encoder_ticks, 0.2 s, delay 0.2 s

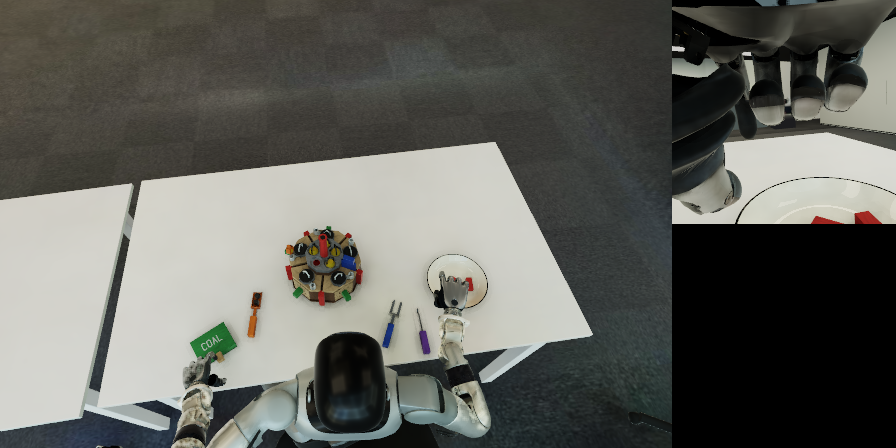R joints 13 -46 3 -19 -46 25 -2, 320 -273 116, 59 5 -80, -78 27 -56, 32, tips -13 -74 136, -14 -119 135, 2 -82 86, 16 -84 82, 28 -86 76. L joints 79 64 26 -23 0 2 9, 116 336 68, 23 -42 -88, 87 49 0, 54, tips 12 64 139, 10 132 135, 17 82 84, 30 83 78, 44 87 71. Camera -136 10 1121, 56 0 -83, -2 -100 -2
2195,1524,2088,1836,1519,2338,2029,32,-13,-74,136,-14,-119,135,2,-82,86,16,-84,82,28,-86,76,2952,2774,2347,1792,2047,2072,2152,54,12,64,139,10,132,135,17,82,84,30,83,78,44,87,71

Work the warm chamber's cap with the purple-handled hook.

2316,1439,2070,1793,1401,2291,1912,34,-13,-75,136,-14,-119,135,2,-82,86,16,-84,82,28,-86,76,2952,2774,2347,1792,2047,2072,2152,57,12,65,139,10,131,135,17,82,84,30,83,78,44,87,71
